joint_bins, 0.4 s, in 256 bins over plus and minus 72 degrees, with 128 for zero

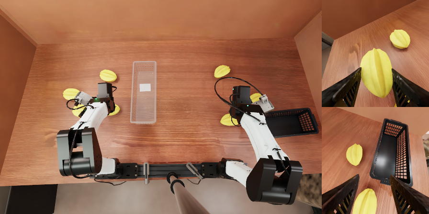R joints -5 78 45 -40 44 58, 246 -390 120, 14 -71 -69, -95 -29 10, 65. L joints 4 94 47 -31 -54 -53, 276 407 99, 7 82 -56, 91 -28 -30, 62. Camera 30 25 896, 31 1 -95, -1 -100 -2

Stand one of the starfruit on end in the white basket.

181 136 122 102 139 192 250 111 110 130 110 140 170 152
